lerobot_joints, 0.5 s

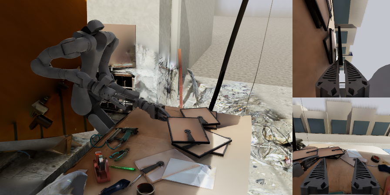R joints -144 4 10 -167 4 -23 6, 355 -269 243, 94 -2 -35, -1 -100 4, 119. L joints 88 -7 4 -91 -72 30 -19, 531 -60 98, 81 -58 0, 0 0 100, 21. Camera 974 -1663 842, -33 88 -34, 94 35 0
{"right_j1.pos": -144.2, "right_j2.pos": 4.5, "right_j3.pos": 9.7, "right_j4.pos": -167.1, "right_j5.pos": 3.8, "right_j6.pos": -23.1, "right_j7.pos": 6.5, "right_grip.pos": 99, "left_j1.pos": 87.7, "left_j2.pos": -6.7, "left_j3.pos": 4.4, "left_j4.pos": -90.7, "left_j5.pos": -72.4, "left_j6.pos": 30.0, "left_j7.pos": -19.4, "left_grip.pos": 17}

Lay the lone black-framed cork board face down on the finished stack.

{"right_j1.pos": -144.2, "right_j2.pos": 4.5, "right_j3.pos": 9.7, "right_j4.pos": -167.1, "right_j5.pos": 3.8, "right_j6.pos": -23.1, "right_j7.pos": 6.5, "right_grip.pos": 99, "left_j1.pos": 76.1, "left_j2.pos": -7.6, "left_j3.pos": 8.5, "left_j4.pos": -76.1, "left_j5.pos": -72.6, "left_j6.pos": 24.4, "left_j7.pos": -20.8, "left_grip.pos": 0}
